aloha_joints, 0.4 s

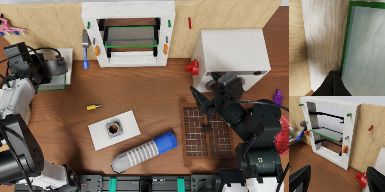R joints 2 36 35 -12 -31 -7, 265 -155 302, 82 54 -20, 55 -84 1, 68. L joints 19 97 59 -13 6 96, 417 371 114, 63 11 -77, -76 -14 -64, 1. Camera 13 8 914, 33 0 -94, 0 -100 0
[0.333, 1.697, 1.028, -0.223, 0.097, 1.680, 0.01, 0.043, 0.628, 0.607, -0.206, -0.535, -0.127, 0.75]

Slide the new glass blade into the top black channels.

[0.327, 1.688, 1.097, -0.303, 0.082, 1.670, 0.02, 0.043, 0.628, 0.607, -0.206, -0.535, -0.127, 0.74]
